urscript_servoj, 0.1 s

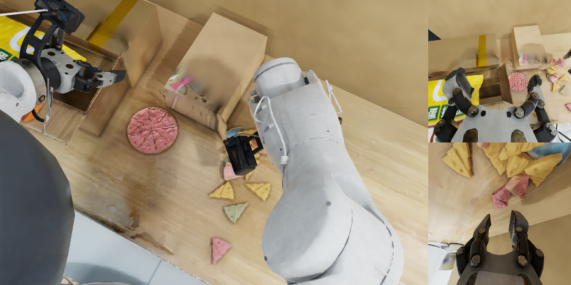R joints 9 -94 -59 -45 -62 -52 -3, 546 -115 51, 14 -13 -98, 69 72 0, 40. L joints 88 -59 -82 -126 63 17 -56, 465 253 215, 82 -10 -56, -12 -99 0, 120. Camera 154 -152 965, 33 18 -93, 48 -88 0
servoj([0.1562, -1.6461, -1.0303, -0.7922, -1.0817, -0.9017, -0.0577]) # right
rq_move(169) # right
servoj([1.5303, -1.0352, -1.4379, -2.2025, 1.1034, 0.2936, -0.9704]) # left
rq_move(0) # left

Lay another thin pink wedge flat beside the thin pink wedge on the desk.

servoj([0.1383, -1.6542, -1.0356, -0.7670, -1.0893, -0.8986, -0.0677]) # right
rq_move(171) # right
